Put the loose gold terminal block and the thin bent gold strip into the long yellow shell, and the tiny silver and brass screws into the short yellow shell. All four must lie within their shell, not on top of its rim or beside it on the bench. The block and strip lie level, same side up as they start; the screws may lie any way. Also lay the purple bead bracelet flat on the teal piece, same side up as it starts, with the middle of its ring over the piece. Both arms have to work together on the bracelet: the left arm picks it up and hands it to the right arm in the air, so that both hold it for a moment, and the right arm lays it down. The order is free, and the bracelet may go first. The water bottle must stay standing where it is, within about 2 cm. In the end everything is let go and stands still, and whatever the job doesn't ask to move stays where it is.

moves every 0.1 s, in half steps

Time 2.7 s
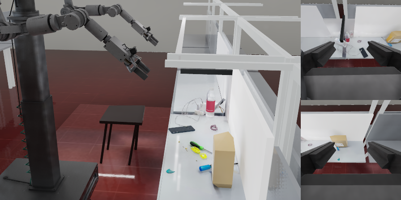C520 R501593578575566493490501401075e361548588 L514603805575566490489498401077e374550825 E500556

R490502503498500502500 L497500486
R482506518 L496502482500502502500
R467510528501498506500 L489504455500506502500
R451516533501496510500 L483504435500508504500
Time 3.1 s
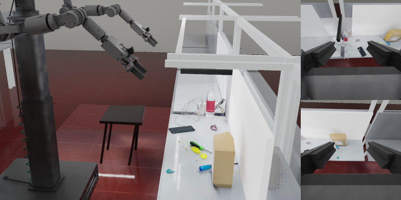C520 R497593578573568491490498401075e359549589 L512604800574566489486498401076e373550823 E500556

R436518543503496512500 L476504410501510506500e502500482
R423522548504496516500 L472504390502510504500e504500477
R413526553504496518500 L467506375503514506500
R406526558504496518500 L464508365503516506500
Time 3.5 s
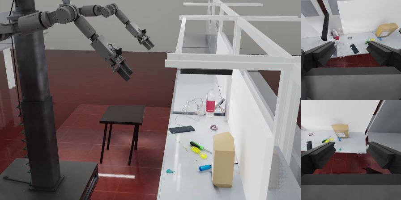C520 R480598588565576494493499400075e350550593 L505604772569570482476499403076e374550815 E500556

R398528561502496520500 L462506353503516506500
R398528561502496520500 L460508351503516508500e530494459
R396528563502494520500 L462506345503516508500e540492464
R396528563502494520500 L464506349505518506500
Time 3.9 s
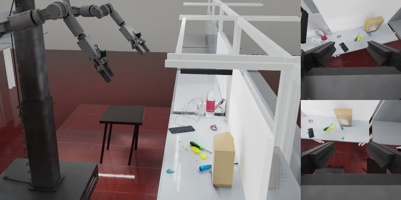C520 R458604599553585496496498400075e340550598 L495606738563574475464499407076e379549803 E500556

R400526561504496518500 L465508359505516506500
R404526558504496518500 L465506359503514506500e546482445
R409524556502496518500e462496502 L468504369503514506500e555478454
R417520551502496516500e467496493 L473504382504514504500
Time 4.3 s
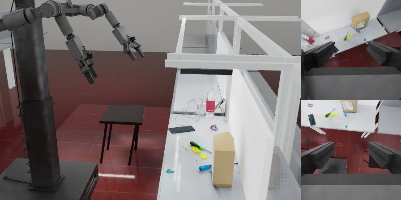C520 R438609610542591499499499400075e330549602 L487607707556577470453500412076e387545790 E500556

R430518544501496512500 L478504404502510504500
R440516539501498512500 L481504416502508504500e542474461
R461510530501498508500e491500491 L490504445e547480485
R474504523502498504500e496500478 L499502472502504502500
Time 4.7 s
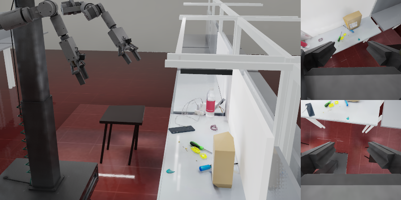C520 R428611615535594499500499400075e326549601 L482607690553578467447500415076e394541782 E500556

R487502511 L503504494
R495502509 L504506504
R497500510 L505504508
R497500510 L507504507
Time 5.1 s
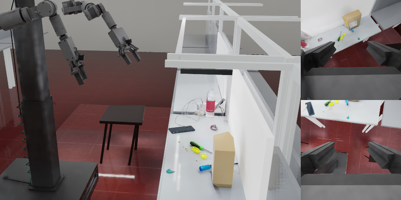C520 R427612615535594499500499400075e325549600 L482607689552579467447500415076e395540781 E500556

R497500508 L507506509
R499500506 L505504510
R500500504 L502504504
L502502502
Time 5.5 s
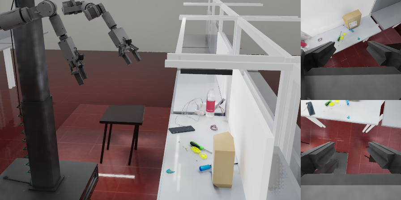C520 R427612616535594500501499400075e325549600 L482607689552579467447500415076e395540781 E500556

hold
hold
hold
R500514500e502514502 L500514502e498514500
R500528500e502528502 L500528502e498528500
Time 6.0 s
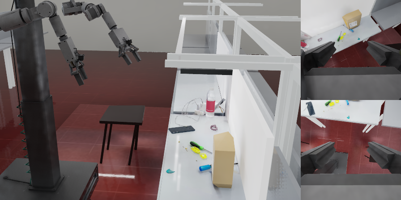C520 R427612616535594500501499400075e325550600 L482608689552579467447500415076e395541781 E500556

R500536500e502532500 L500538500e500532500
R500534500e502534500 L500536500e500534500
R500536500e502536502 L500536500e500536500
R500536500e502536502 L500536500e500536500
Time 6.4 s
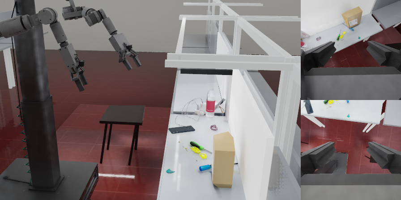C520 R427620616535594500501499400075e325557600 L482616690552579467447500415076e395549781 E500556

R500536500e504536500 L500536500e500536500
R500536500e504536500 L500536500e500536500
R500536500e502536502 L500534500e500534500
R500536500e502534502 L500536500e500534500
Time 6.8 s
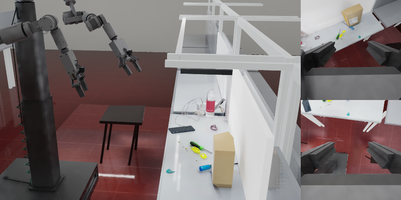C520 R427626616535594500501499400075e325564600 L482622690552579467447500415076e395555781 E500556

R500536500e504536500 L500536500e500534500
R500536500e504536500 L500534500e500536500
R500536500e502536502 L500536500e500536500
R500536500e502536502 L502536500e500534500
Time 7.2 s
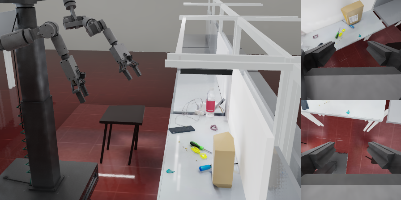C520 R427634616535594500501499400075e325571600 L482630690552579467447500415076e395563781 E500556

R500536500e502536500 L502536500e500534500
R500536500e504536500 L500536500e500536500
R500536500e502536502 L500536500e498536502
R500536500e502536502 L500536500e500536500
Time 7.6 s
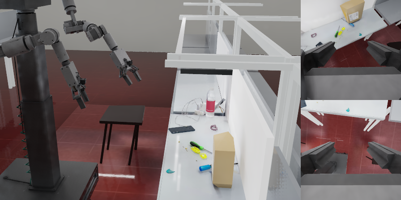C520 R427641616535594500501499400075e325578600 L482637690552579467447500415076e395570781 E500556

R500536500e504536500 L500536500e500534500
R500536500e504534500 L500536500e500534500
R500536500e502534502 L500536500e500534500
R500536500e504536502 L500536500e500536500
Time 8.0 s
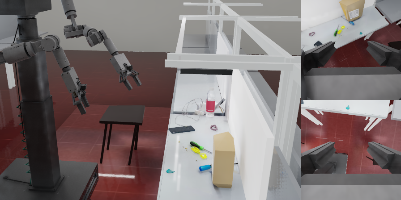C520 R427648616535594500501499400075e325585600 L482644690552579467447500415076e395577781 E500556

R500536500e504536502 L500536500e498536500
R500538500e504536502 L500536500e500536500
R500536500e504536500 L500534500e500534502
R500536500e504536500 L500536500e500534500
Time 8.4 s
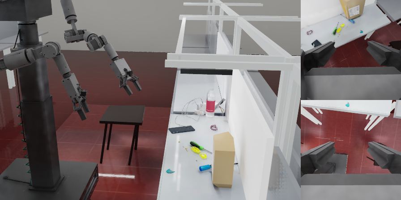C520 R427655616535594500501499400075e325592600 L482651690552579467447500415076e395584781 E500556

R500536498e504534502 L500536500e498534500
R500536498e504536502 L500536500e498536500
R500536500e504536502 L500536500e500536502
R500536500e504536502 L500536500e500534502
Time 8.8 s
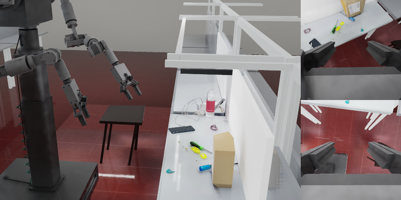C520 R427662616535594500501499400075e325599600 L482658690552579467447500415076e395591781 E500556

R500536500e504534502 L500536500e500534500
R502536500e504536502 L500536500e498534500
R500536500e504536502 L500534500e498536500
R500536500e504536500 L500536500e500536502
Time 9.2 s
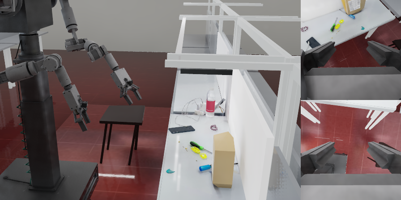C520 R427669616535594500501499400075e325606600 L482665690552579467447500415076e395598781 E500556

R500536500e504536500 L500536500e500534502
R500536500e504534502 L500536500e498534502
R500536500e504534502 L500536500e498536502
R500536500e504536502 L500536500e498536502
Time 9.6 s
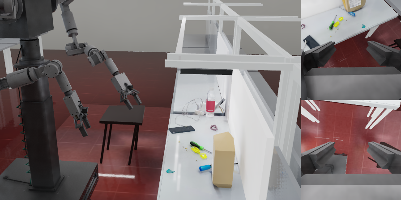C520 R427676616535594500501499400075e325613600 L482672690552579467447500415076e395605781 E500556

R500536500e504536502 L500536502e500536502
R500536500e504534500 L500536500e498536502
R500536500e504534500 L500536500e498534500
R500536500e504536502 L500536500e500534500
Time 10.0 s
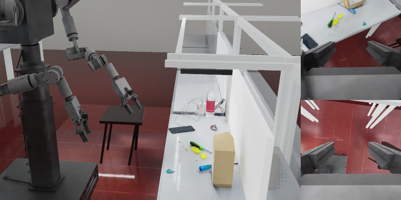C520 R427683616535594500501499400075e325620600 L482679690552579467447500415076e395612781 E500556

R500536500e504536502 L500536500e500536502
R500536500e504536502 L500536500e500536502
R500536500e504536502 L500536500e498536500
R500536500e504534502 L500536500e498534500
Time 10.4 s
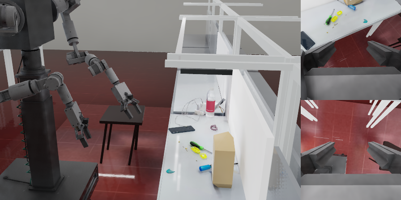C520 R427689616535594500501499400075e325627600 L482685690552579467447500415076e395618781 E500556

R500536500e504534502 L500536500e500534502
R500536500e504536500 L500534502e500536502
R500536500e504536500 L500534500e498536500
R500536500e504536502 L502536500e500534500
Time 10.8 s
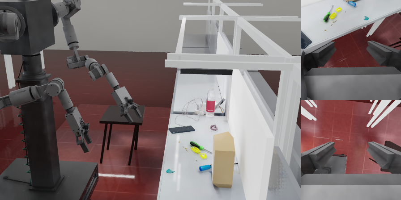C520 R427697616535594500501499400075e325634600 L482693690552579467447500415076e395626781 E500556

R500536500e504536502 L502536500e500534500
R500536500e504536502 L500536500e498536502
R500536500e504536502 L500536500e498536502
R500536500e504534502 L500536500e498534502
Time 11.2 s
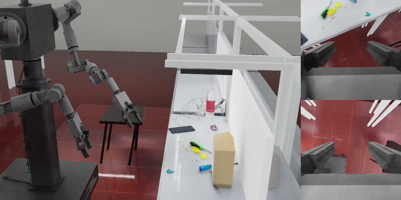C520 R427704616535594500501499400075e325641600 L482700690552579467447500415076e395632781 E500556

R500536500e504534500 L500536500e498534502
R500524500e504524500 L500524500e500524502
R500512500e504512502 L500512500e498512502
R500506500e504508502 L500506502e498508502
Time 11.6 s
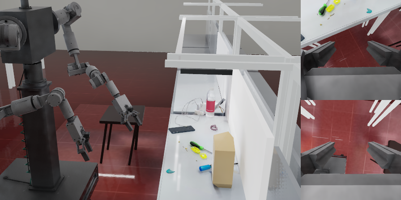C520 R427708616535594500501499400075e325645600 L482704690552579467447500415076e395636781 E500556

R500506500e504510502 L500506500e500508502
R500506500e504512502 L500506500e500510502
R500506500e504508502 L500508502e498508500
R500506500e504506502 L500504500e498506500
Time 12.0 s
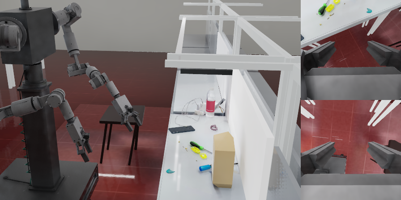C520 R427709616535594500501499400075e325646600 L482705690552579467447500415076e395637781 E500556

R500506500e504508502 L500504500e500508500
R502504500e504510502 L500506500e500510502
R500506500e506512501 L500506500e500512502
R498508500e504510500 L500508500e500510500
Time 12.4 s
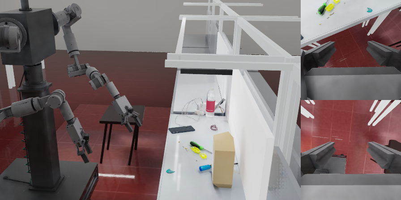C520 R426710616535594500501499400075e325647600 L483706690552579467447500415076e395638781 E500556

R500506500e504508500 L500506500e500508502
R500506500e504510502 L502504500e500510502
R500506500e504512502 L502506500e500512502
R500508500e504508502 L500508500e498508502
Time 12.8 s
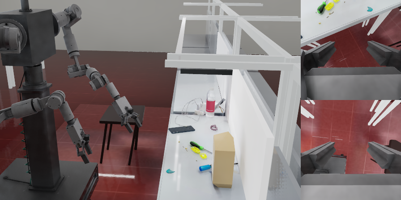C520 R426711616535594500501499400075e325648600 L482707690552579467447500415076e395639781 E500556

R500504500e504504502 Le498504502
Re504504502 Le498504502
Re504504502 Le498504502
Re504504502 Le500504502
Re504504502 Le498504502
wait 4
B505502502
B510503504
B514505505
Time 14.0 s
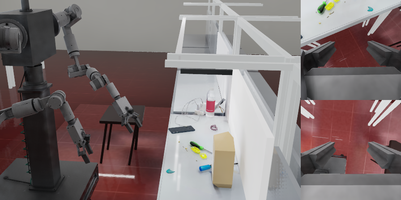C520 R428711616535594500501499400075e326648600 L483707690552579468447500415076e396639782 E500556

B518506506
B519506506
B519506506
B519507506
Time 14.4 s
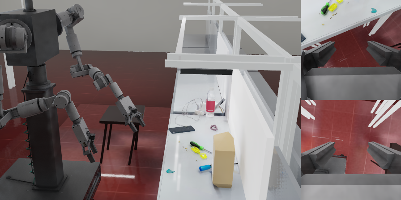C520 R434711618535594500502499400075e332648601 L488707693553579468448500414076e400639783 E500556

B519507506
B519507506
B519507506
B519506506
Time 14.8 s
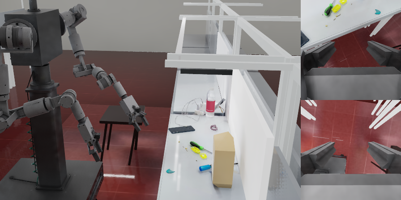C520 R439711620535594501503499400075e338648602 L493707695553579469449500414076e403639785 E500556

B519506506
B519506506
B519507506
B519507506
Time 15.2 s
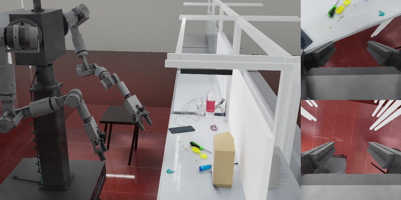C520 R446711623535594501504499400075e345648603 L499707699553579469450500413076e408639787 E500556

B519507506
B519507506
B519506506
B519506506
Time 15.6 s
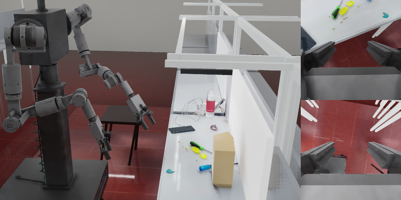C520 R452711625535594501505499400075e351648604 L504707701554579470451500413076e412639789 E500556

B519506506
B519507506
B519507506
B519507507
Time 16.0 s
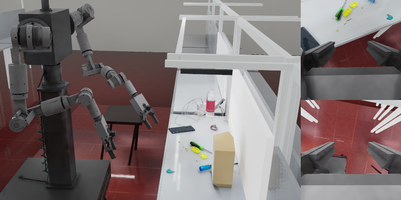C520 R457711627535594502506499400075e356648605 L508707704554579470452500412076e416639791 E500556

B519507507
B519506506
B518506506
B518506506
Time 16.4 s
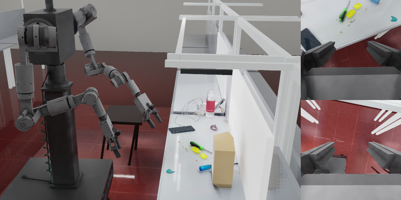C520 R463711630535594502508499400075e363648607 L514707707554579471453500412076e420639793 E500556

B518506506
B519507506
B519507506
B519507506
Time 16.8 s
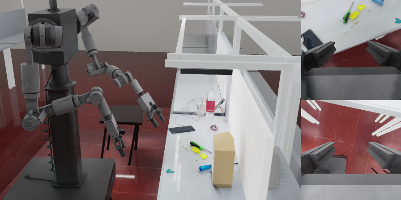C520 R469711632535594503509499400075e369648608 L519707710555579472454500411076e424639795 E500556

B519507506
B519506506
B519506506
B519506506
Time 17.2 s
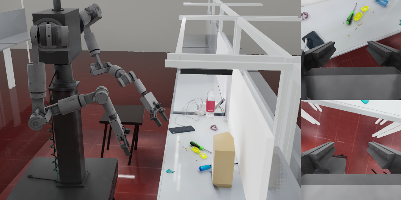C520 R475711635535594503510499400075e375648610 L524707714555579472455500411076e428639797 E500556

B519507506
B519507507
B519507507
B519506506
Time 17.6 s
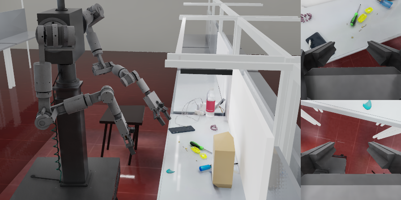C520 R480711637535594503511499401075e381648611 L528707716555579473456500410076e432639799 E500556

B519506506
B519506506
B519507506
B519507506
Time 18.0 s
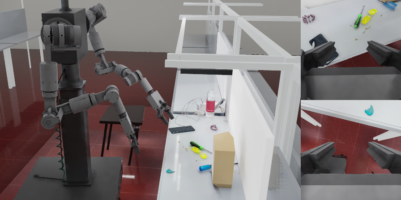C520 R487711640535594504512499401075e388648613 L533707720556579474457500410076e436639801 E500556

B519507506
B519506506
B519506506
B519506506
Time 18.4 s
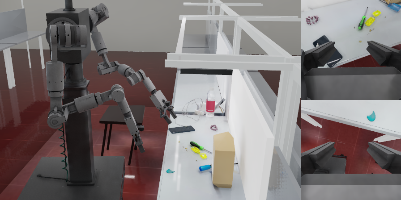C520 R492711643535594504513499401075e393648614 L538707723556579474458500409076e440639803 E500556

B519506506
B519507506
B519507506
B519507506
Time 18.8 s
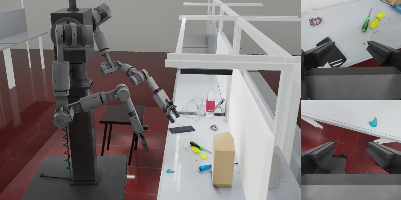C520 R498711646535594505514499401075e400648616 L543707727556579475459500409076e444639805 E500556

B519507506
B519506507
B519506507
B519506506
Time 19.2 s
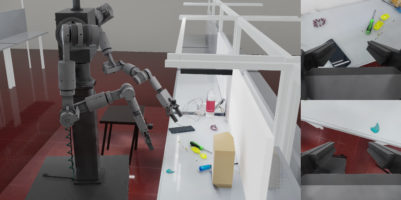C520 R504711649535594505515499401075e406648618 L548707730556579475460500408076e448639808 E500556

B519506506
B519507506
B519507506
B519507506
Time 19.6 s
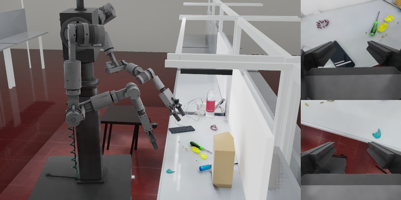C520 R509711651535594505516499401075e411648619 L552707733557579476461500408076e451639810 E500556

B519506506
B519506506
B519506506
B519506506
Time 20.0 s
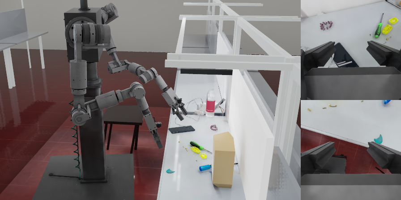C520 R515711655535594506518499402075e418648621 L557707737557579477462500407076e456639812 E500556

B519507506
B519507506
B519507506
B519506506
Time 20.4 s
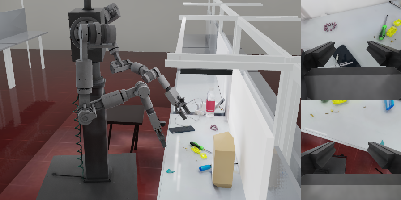C520 R520711658535594506519499402075e423648624 L562707740557579477463500407076e459639815 E500556

B519506506
B519506506
B519506506
B519506506
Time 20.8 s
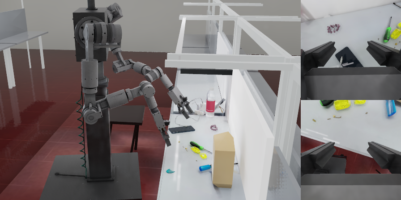C520 R526711661535594506520499402075e429648625 L567707744557579478464500407076e463639817 E500556

B519506506
B519507506
B519507506
B519507507
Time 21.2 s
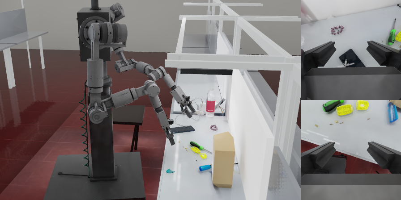C520 R531711664534594507521499402075e435648628 L571707748558579479465500406076e467639820 E500556

B519506507
B519506506
B519506506
B519506506
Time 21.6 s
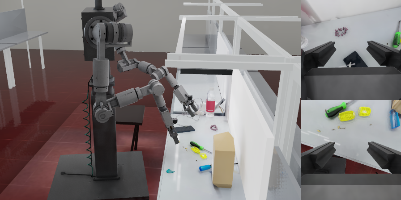C520 R537711667534594507522499402075e441648630 L576707751558579479466500406076e471639822 E500556

B519507506
B519507506
B519507506
B519506506
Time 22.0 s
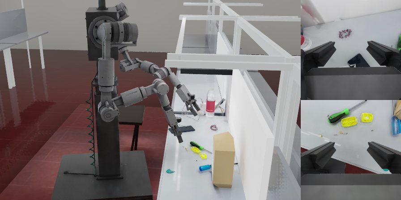C520 R542711671534594508523499403075e447648632 L580707755558579480467500405076e474639825 E500556

B519506506
B515504505
B510503503
B505502502
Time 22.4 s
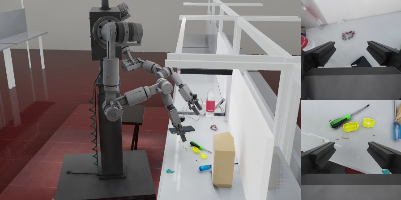C520 R547711673534594508524499403075e452648634 L584707758558579480468500405076e477639827 E500556

hold
hold
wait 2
R501502504498492500500
R501504508498482502500
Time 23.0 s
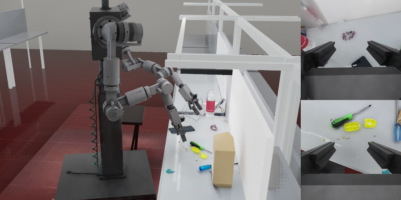C520 R547711674533594509528499404075e453648632 L584707758558579481468500405076e477639827 E500556

R502508514500466502490
R505512521500452502490
R507514525500438502483
R506514529500430502491
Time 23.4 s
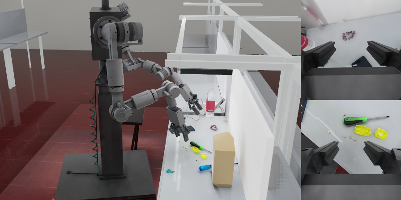C520 R547714679527594519559499419061e461649624 L584707758558579481468500405076e477639827 E500556

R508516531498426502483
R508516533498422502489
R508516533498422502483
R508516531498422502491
